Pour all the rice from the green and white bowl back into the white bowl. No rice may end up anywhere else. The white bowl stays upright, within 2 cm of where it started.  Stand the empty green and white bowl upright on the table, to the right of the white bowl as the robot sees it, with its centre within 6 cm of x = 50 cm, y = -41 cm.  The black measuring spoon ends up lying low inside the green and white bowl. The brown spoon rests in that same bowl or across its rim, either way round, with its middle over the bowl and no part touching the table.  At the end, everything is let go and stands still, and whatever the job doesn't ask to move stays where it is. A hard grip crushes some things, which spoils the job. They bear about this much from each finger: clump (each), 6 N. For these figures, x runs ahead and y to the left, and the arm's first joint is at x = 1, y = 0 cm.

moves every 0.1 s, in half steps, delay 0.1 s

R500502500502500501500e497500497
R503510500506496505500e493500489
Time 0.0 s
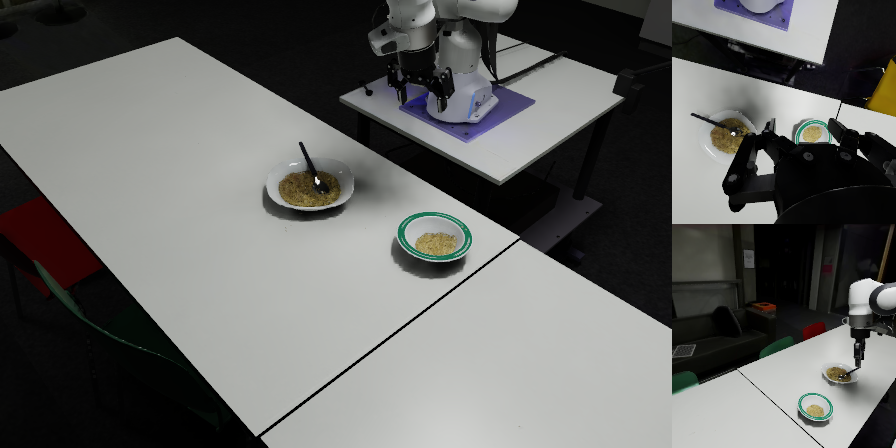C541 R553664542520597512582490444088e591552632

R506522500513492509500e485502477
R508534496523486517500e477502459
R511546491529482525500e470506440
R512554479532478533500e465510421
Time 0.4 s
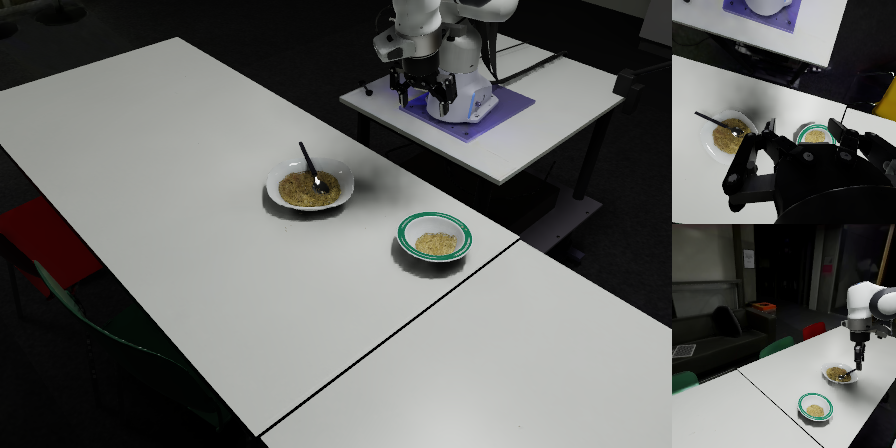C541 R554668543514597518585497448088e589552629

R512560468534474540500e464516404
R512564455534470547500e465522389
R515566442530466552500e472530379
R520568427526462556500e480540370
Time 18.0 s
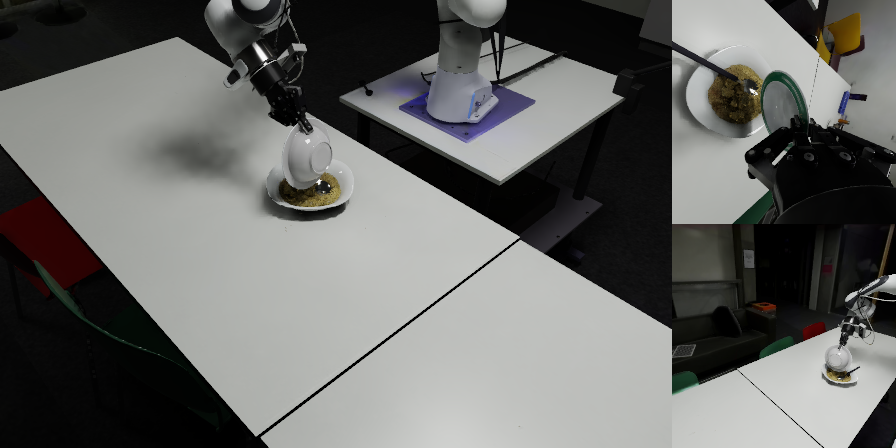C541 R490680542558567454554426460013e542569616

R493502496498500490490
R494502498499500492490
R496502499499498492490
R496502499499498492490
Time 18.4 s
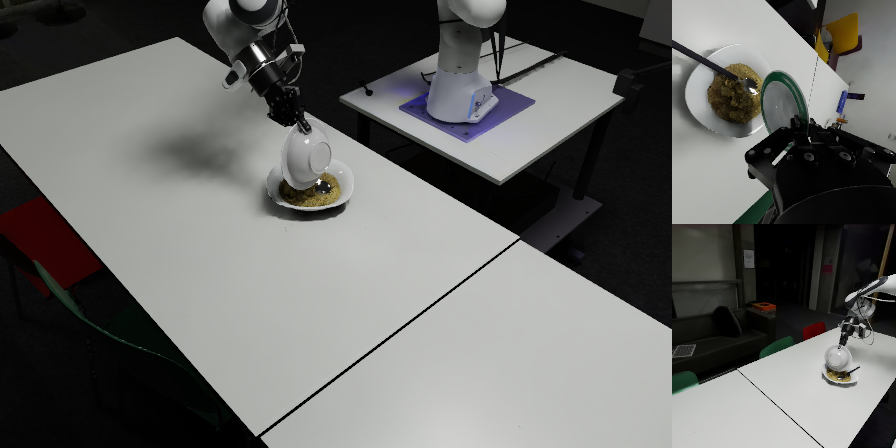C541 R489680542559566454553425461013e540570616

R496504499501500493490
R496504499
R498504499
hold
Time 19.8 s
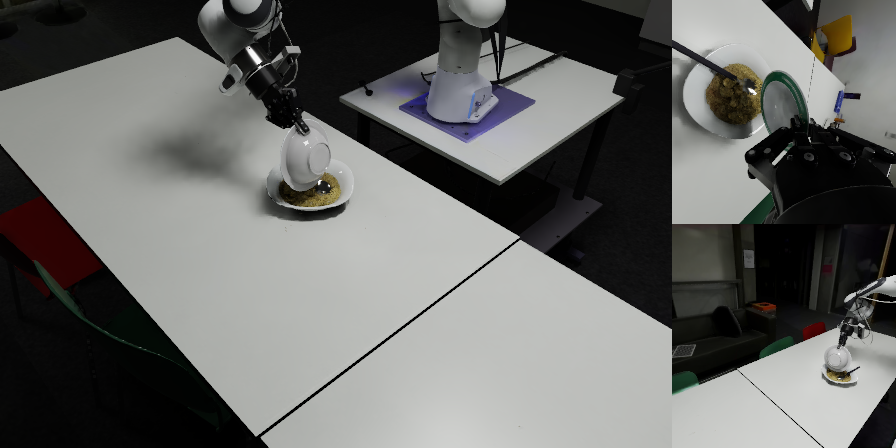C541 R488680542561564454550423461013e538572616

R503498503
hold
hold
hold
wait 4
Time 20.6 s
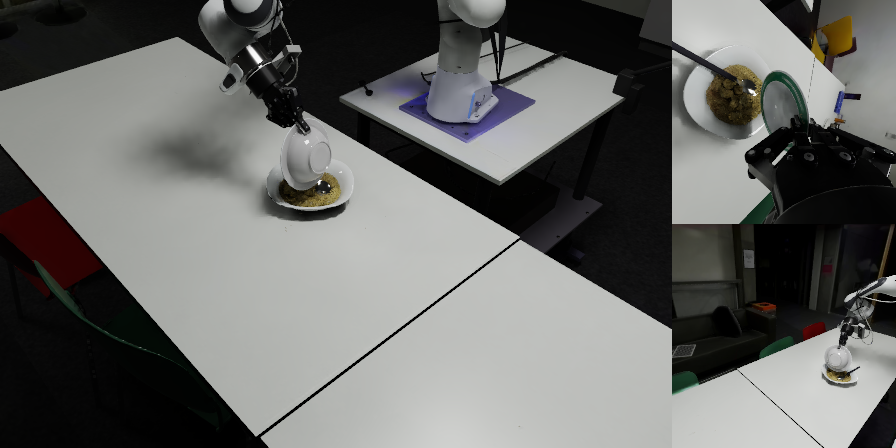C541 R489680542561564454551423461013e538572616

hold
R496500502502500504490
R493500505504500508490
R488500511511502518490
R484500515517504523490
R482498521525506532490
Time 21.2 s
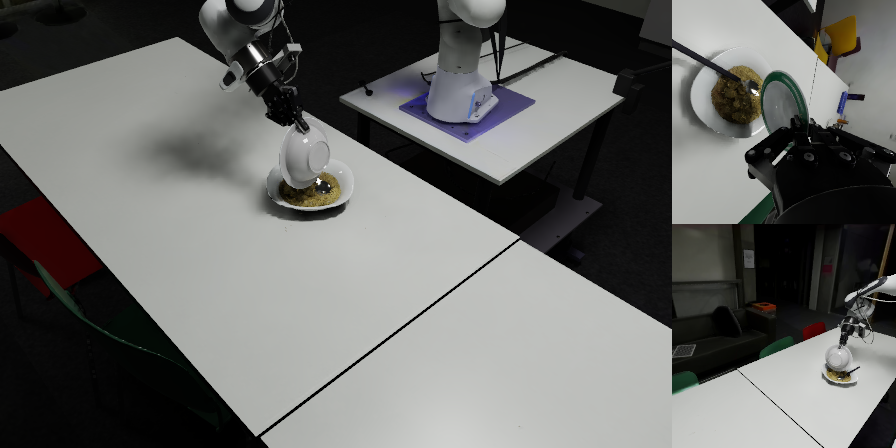C541 R488680544559567456553426459013e540570617

R479496524530506539490
R478494529532506543490
R478492532533506544490
R476496537533506544490
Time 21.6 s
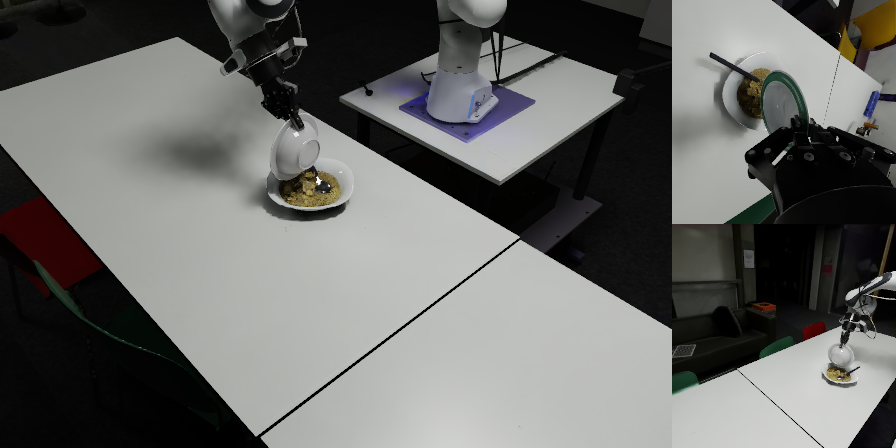C541 R484680547545583465564444448013e547565617

R473500540535508543490
R468508547535508543490
R466514550534508540490
R461522556534510540490
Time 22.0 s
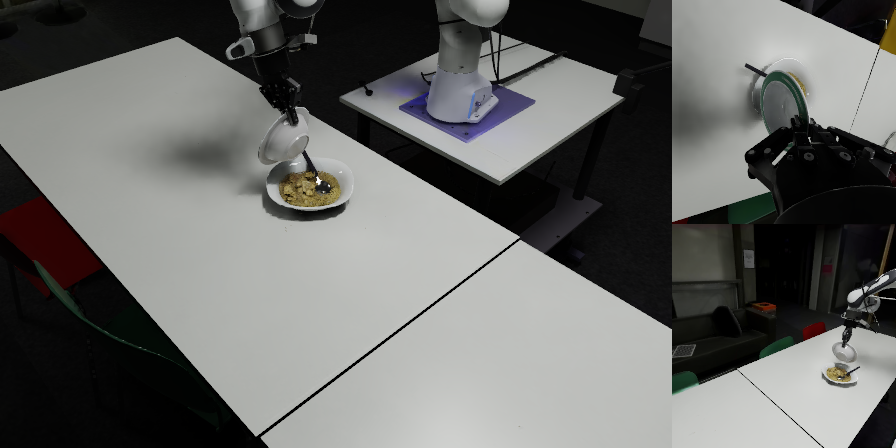C541 R480680554525595481572469438013e556561617

R456526557536510538490
R452528559536510538490
R451530558536510538490
R449528557536510538490
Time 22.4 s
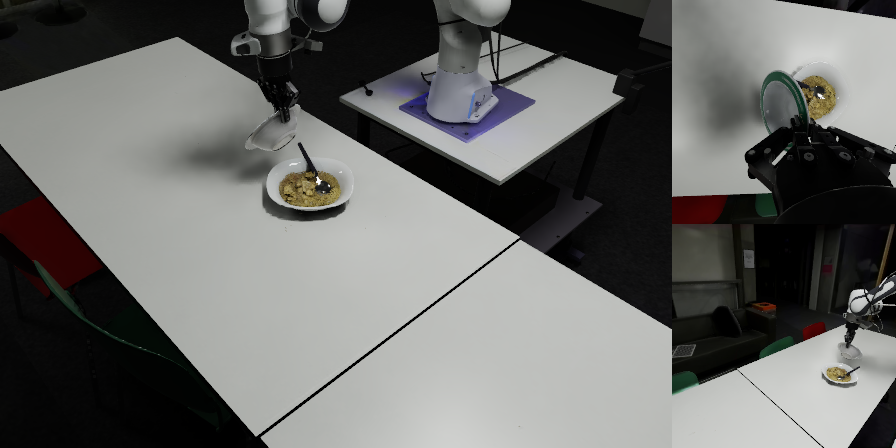C541 R473683563505600500572496431013e559560617

R451528555534510537490
R449530554534510537490
R447532552534510537490
R446536551534510537490
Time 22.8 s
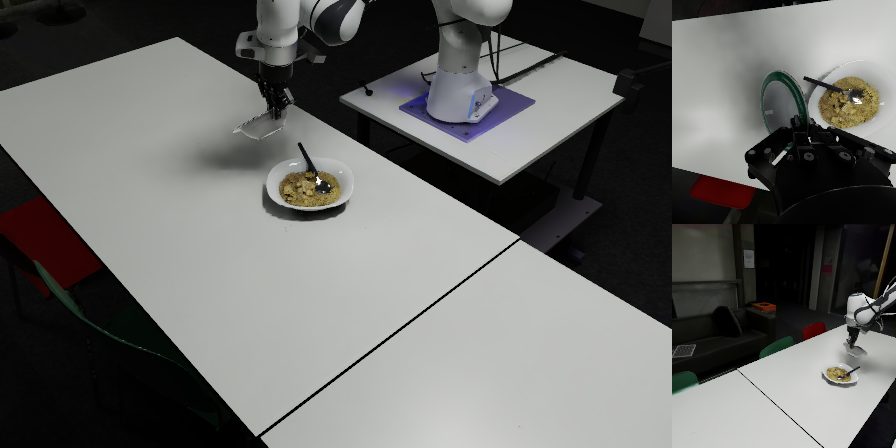C541 R467686573487597520566524429013e559560616

R443538549534510537490
R440540549536508535490
R440542549534508534490
R439542553534510528490
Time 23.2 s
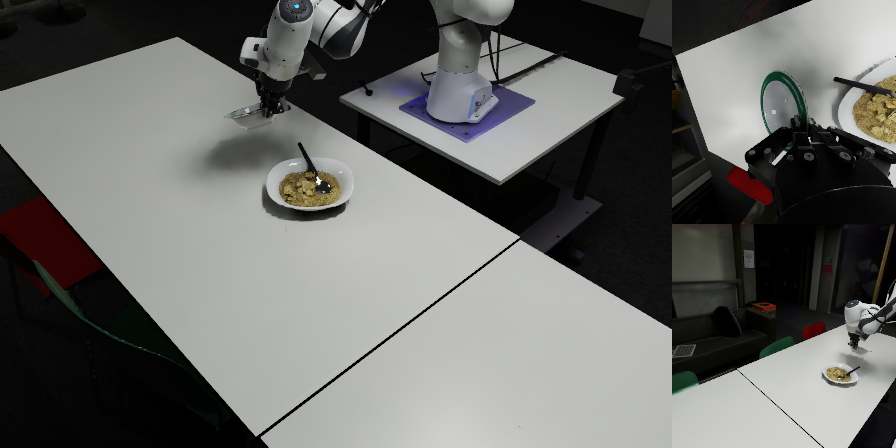C541 R460690583470588538556548432013e557562613

R436542553532512524490
R431542554529512522490
R428544554527512518490
R426546556524512515490
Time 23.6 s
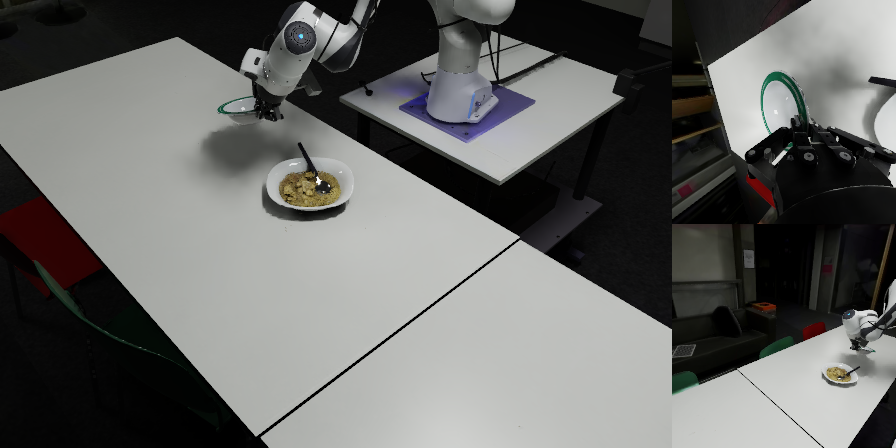C541 R455695592463578551545563437013e552566608

R426546556522512514490
R426546556522512514490
R426548556524512512490
R428550554524510512490
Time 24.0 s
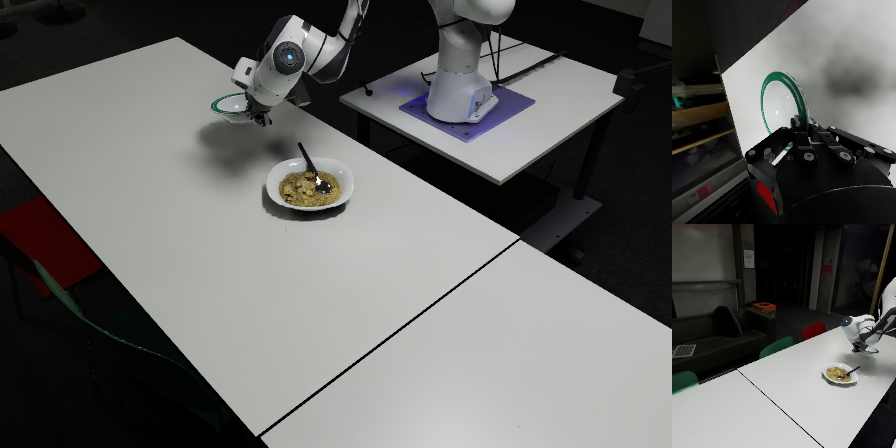C541 R448701602463571560537570439013e546572604

R428552551522510511490
R434554544519508511490
R440554536516504509490
R450544525513502506490
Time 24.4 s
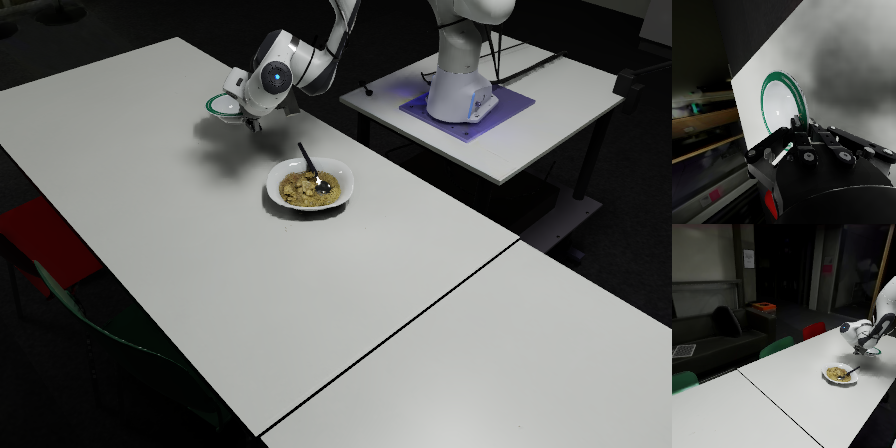C541 R441708610464565567530576443013e539579599

R459542518512500505490
R463536510509500505490
R466534506507498504490
R471530504506498502490
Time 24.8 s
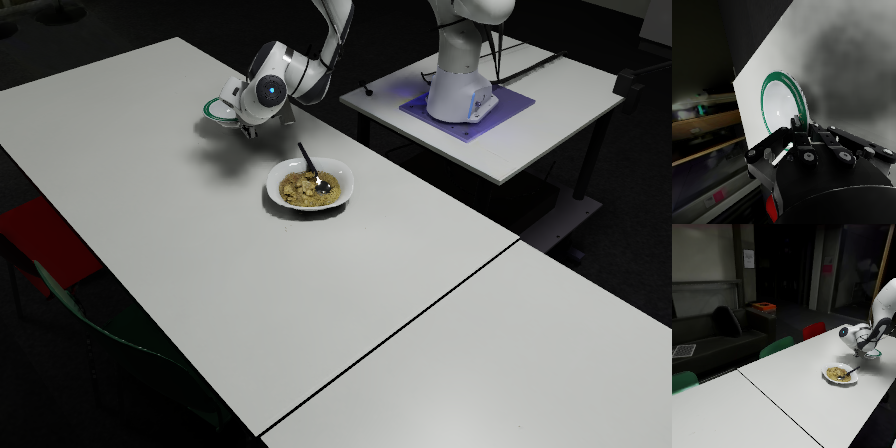C541 R438713613464562570528578444013e536584597

R472522502506496502490
R473522501504496501490
R473524501
R475526502
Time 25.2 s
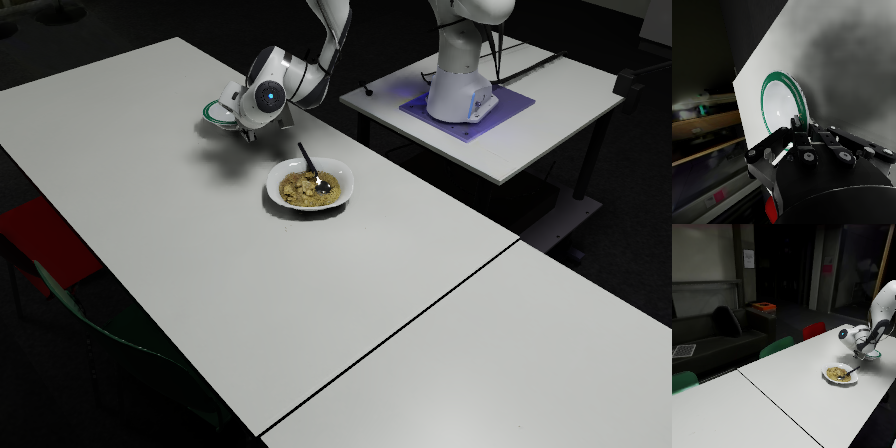C541 R438716614464562570528579445013e534587596

R476524501
R477524499
R476522498
R477518496
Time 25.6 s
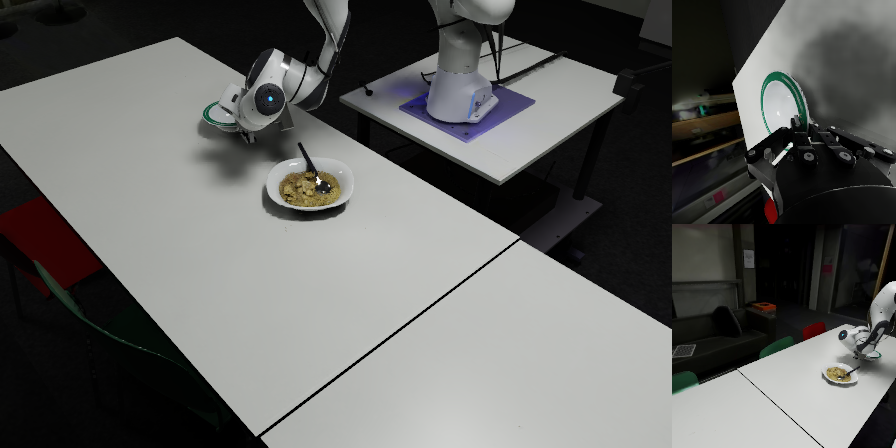C541 R437717615465561571528579445013e533588596

R477516496
R477514496
R477512496
R477512496
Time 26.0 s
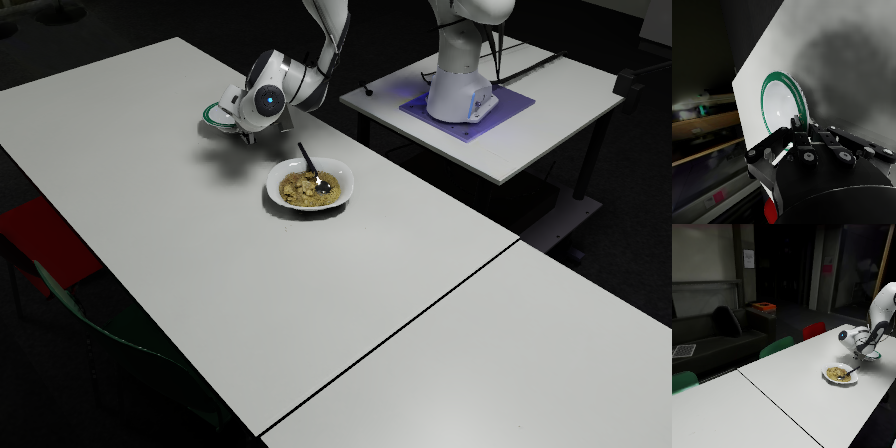C541 R437718614464561571528579445013e533589595

R480512499
R484510500
R492506501
R498504499
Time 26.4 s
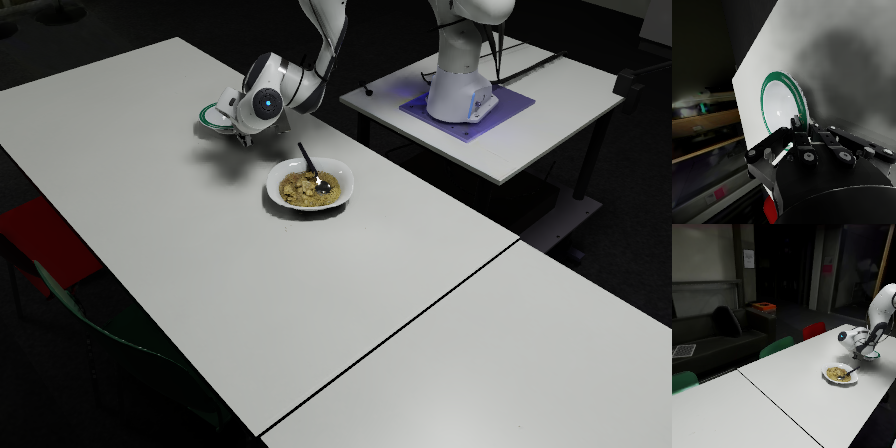C541 R434719614463560571528580447013e532590595

R503502497
R504502498
R505502497
R505502497500500500522
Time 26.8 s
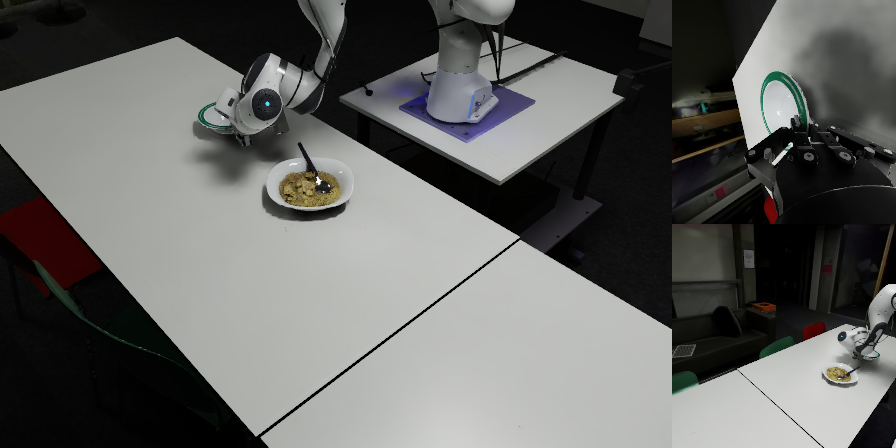C541 R434719614463560571528580447013e532591595

R505502497500500500522
R504502498500500500522
R504500498500500500513
R505492494
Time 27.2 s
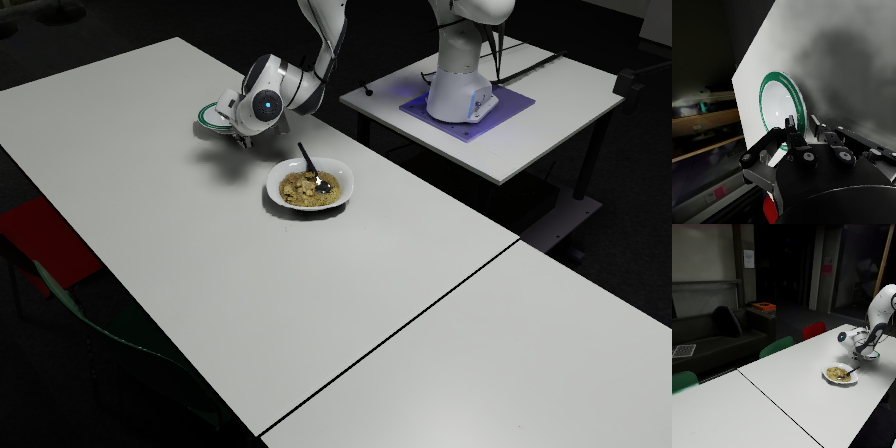C541 R434720614463560570529580447033e532591594

R508486491
R514474478
R520460467
R528438458
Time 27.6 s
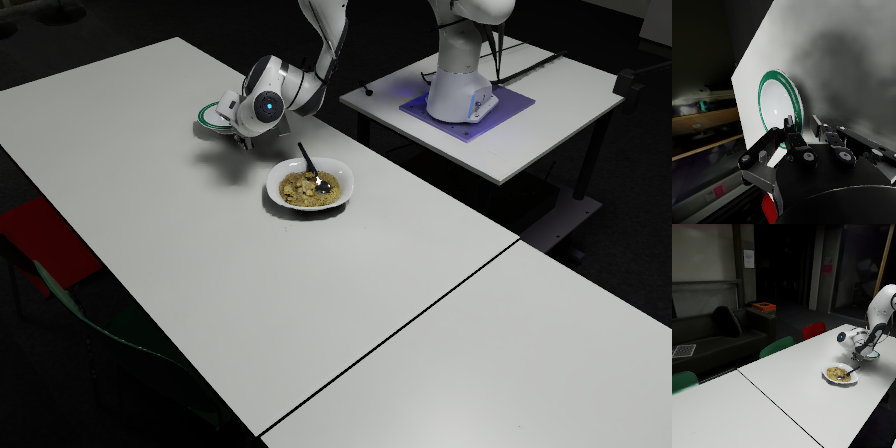C541 R434720612462560570529580447035e533591594

R536418457
R540410466500506497500
R542408475501506496500
R539422491500506494500
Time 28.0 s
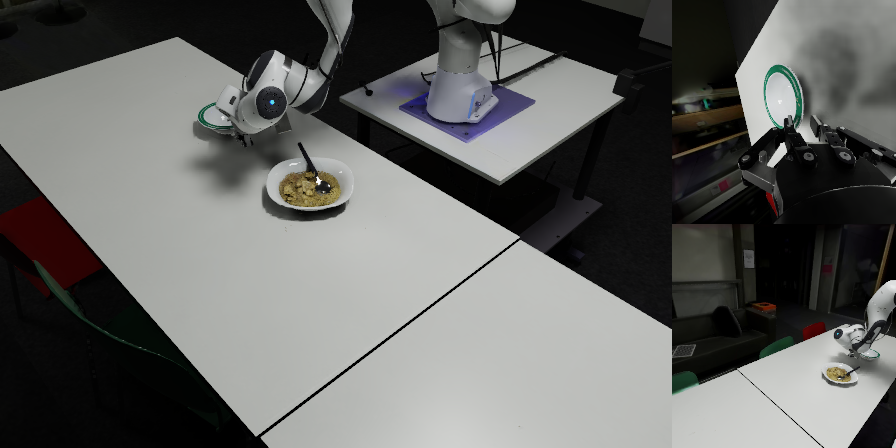C541 R435711605460559570527581447035e536587593

R536438501500506494500
R533460507501504493500
R531476510501504493500
R529484509501504493500
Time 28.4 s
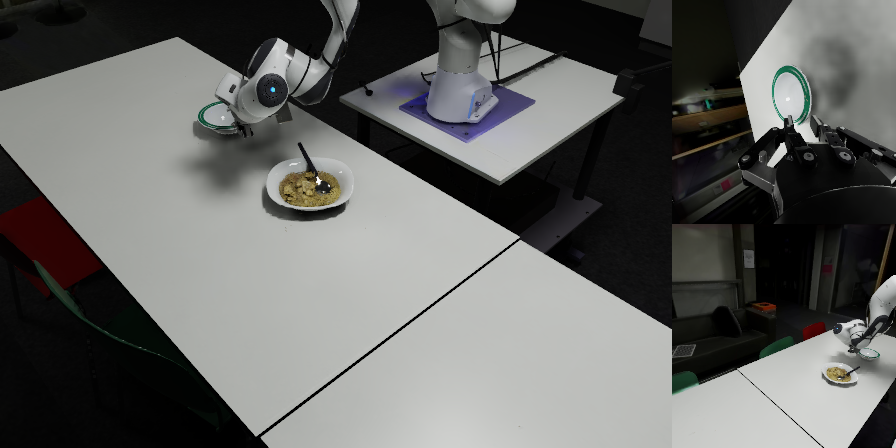C541 R436704603460559570527580447035e540582595

R528488508501504493500
R526486506501504493500
R526486506501504493500
R522486505500504494500
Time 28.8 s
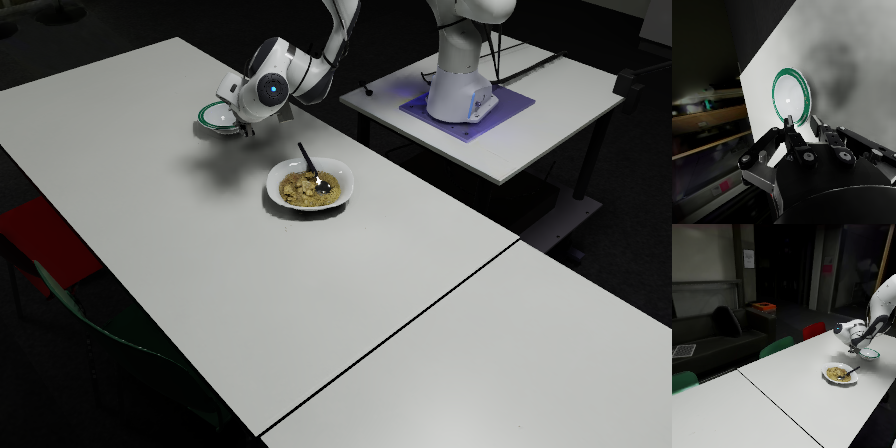C541 R438704603461559570527580447035e540582595

R515488504
R507494504
R502498504
R499504504
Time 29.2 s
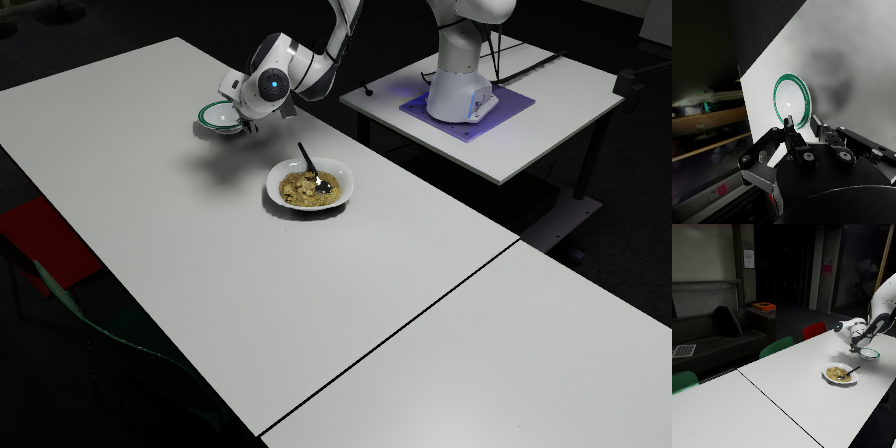C541 R440702604463560571528580447035e541580596

R497506503
R497506500
R497504497
R495504496
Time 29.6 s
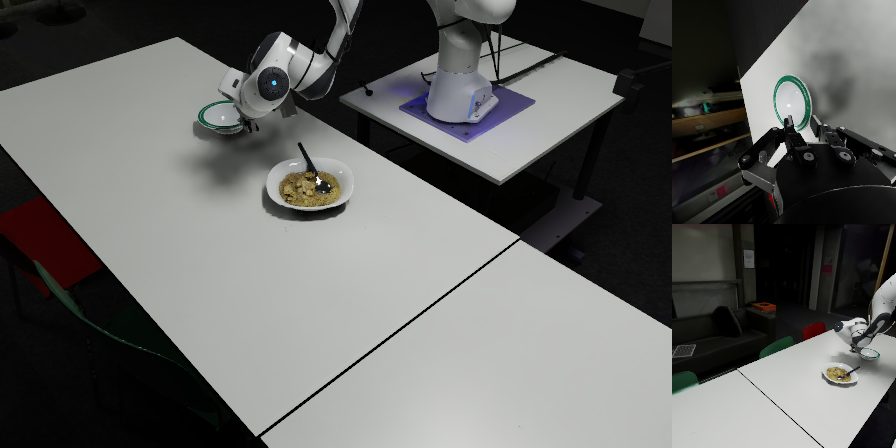C541 R440702604463561571529579446035e541579597

R495502496
R494502498
R496502499
R496502499
R496502499
R496502499
R496502499
R496502499
R496502499
R496502499
R496502499
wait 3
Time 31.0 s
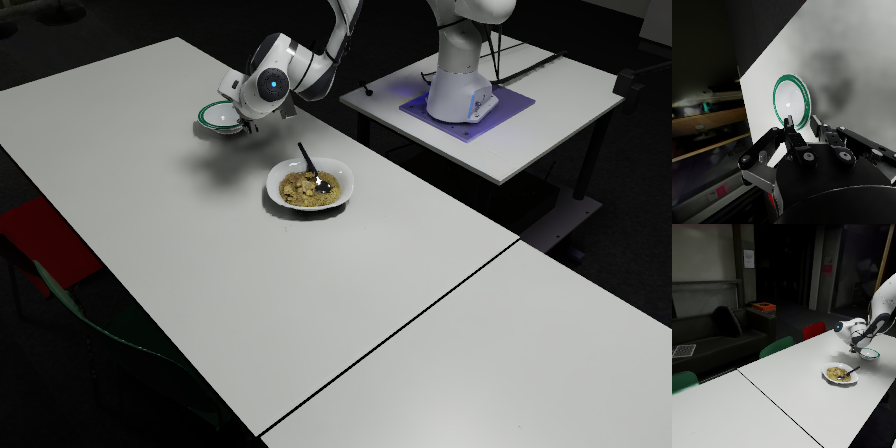C541 R440702604463561571529580447035e541580596

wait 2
R504500511500502500500e499498504
R513506537494510498500e496492517
R529514577488522492500e492482538
R553522623478538486500e489470562
R581528661469550481500e493456589
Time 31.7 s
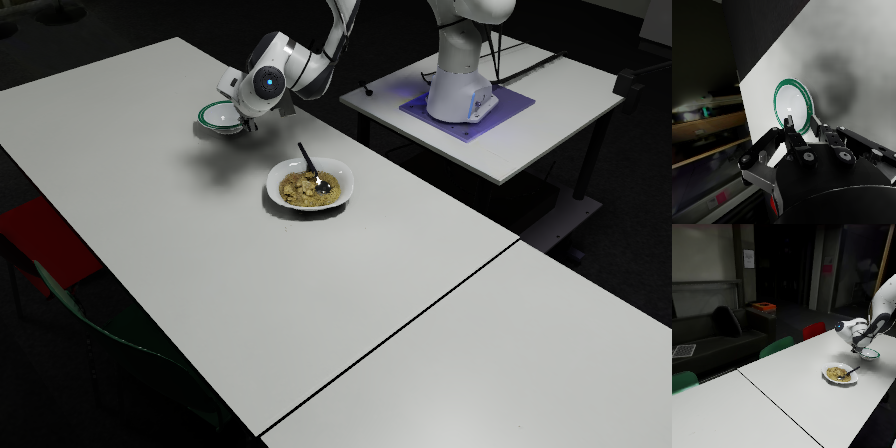C541 R441704610468562572526578443035e540579599

R610524683460560479500e502440612
R637516688452570480500e518428631
R662510680445576485500e537420642
R681504664440582491500e557416646
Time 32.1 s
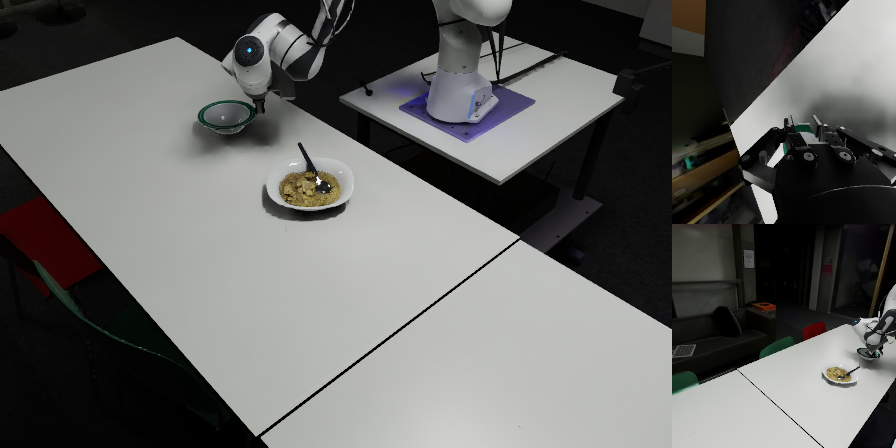C541 R453710638498576565510565425035e537575612

R693498643438586499500e580414644
R700490623438590505500e600418632
R698484600441592513500e617422618
R693480582448592518500e630428597
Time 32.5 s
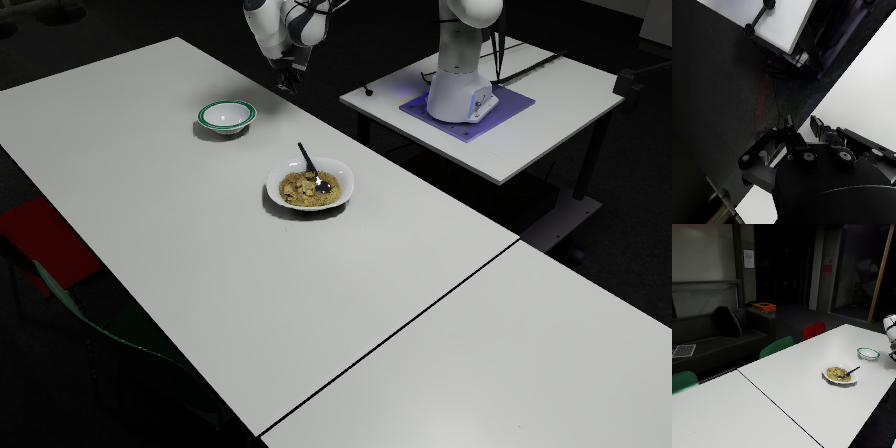C541 R478713665524590535471541414035e542567632

R682476563455590525500e638434575
R673476547464586527500e642442552
R660476534471582528500e639450529
R645476524477576527500e631458509
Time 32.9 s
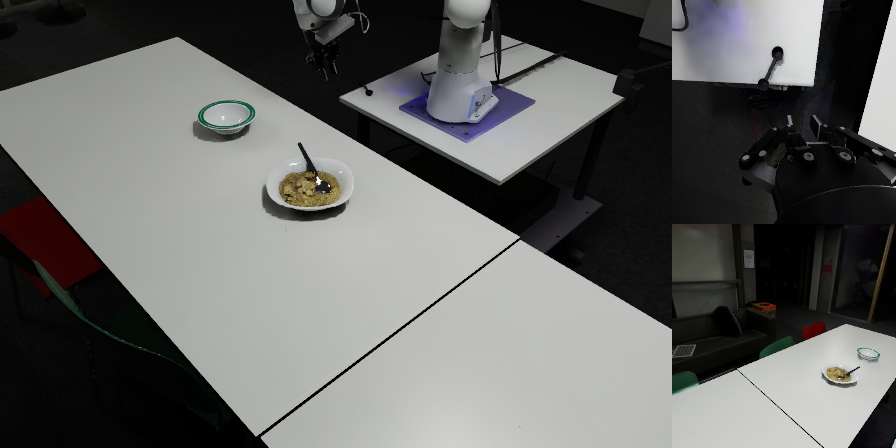C541 R503712680523597502429518433035e556559645

R627478514484566525500e619466493
R608480505489556522500e602472482
R585482496493542518500e583478476
R560484488495528512500e565484476
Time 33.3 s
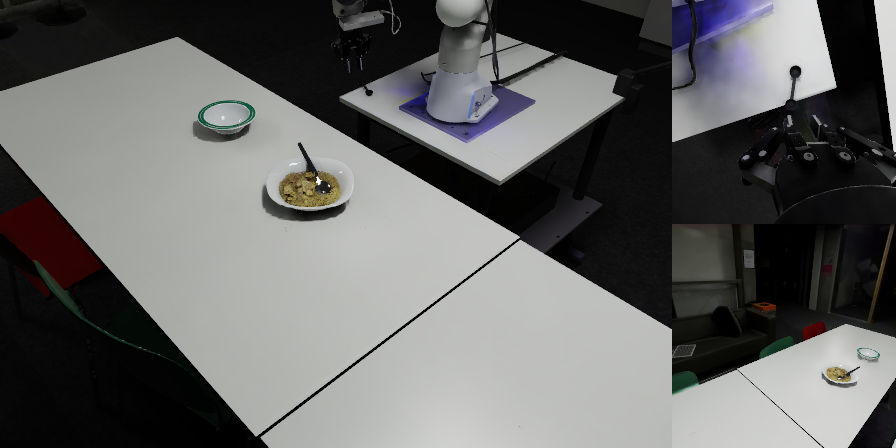C541 R520711686510599487408504461035e569555648

R537488484498514509500e547488479
R520490483499506504500
R511492481
R510494482
